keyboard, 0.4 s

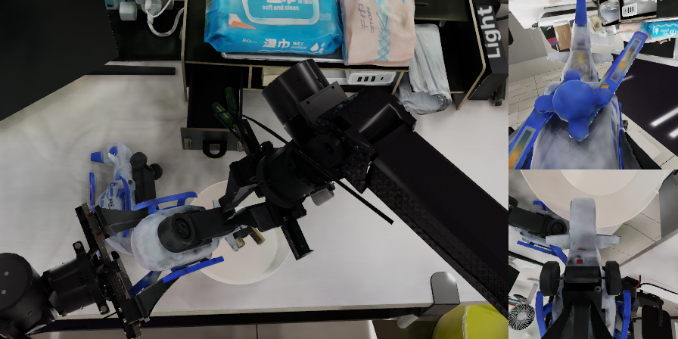R 2 653 270, -58 81 -10, 43 20 -88, 10. L -72 673 239, 89 1 45, -44 -18 88, 71. Camera 849, 4 89 45, 100 -5 0

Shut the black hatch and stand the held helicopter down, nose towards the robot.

R> d18 r24 w3 k1 j2 L> a16 r15 w4 i10 q8 j11 x40
